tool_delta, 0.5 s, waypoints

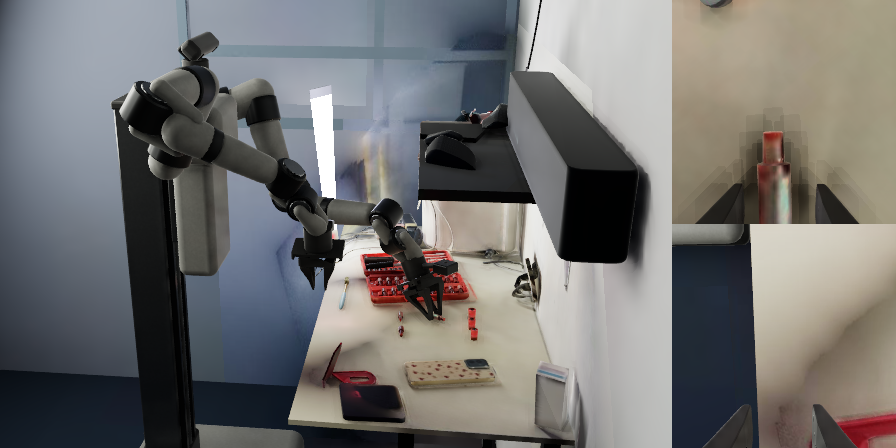R -34 671 1479, 2 99 16, 99 0 -11, 22. L 224 809 1620, 36 85 -39, -72 -1 -69, 26. Camera 825, 0 34 94, 100 0 0

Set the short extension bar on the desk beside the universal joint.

R500500500500500500501 L509499483501500500502
